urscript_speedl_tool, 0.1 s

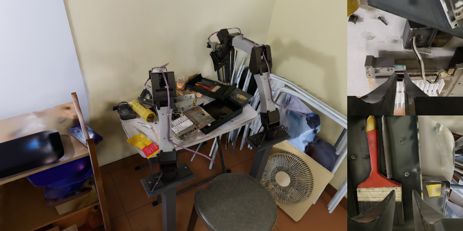R 272 779 1426, -36 85 39, 74 1 67, 21. L -33 851 1071, 8 99 15, 77 -16 62, 9. Camera 930, 0 63 77, 100 0 0

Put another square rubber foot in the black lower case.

speedl(in_tool([0.000, 0.000, 0.000, 0.00, 0.00, 0.00]), a=5) # right
rq_move(194) # right
speedl(in_tool([-0.037, 0.133, -0.012, -0.05, 0.05, 0.22]), a=5) # left
rq_move(255) # left
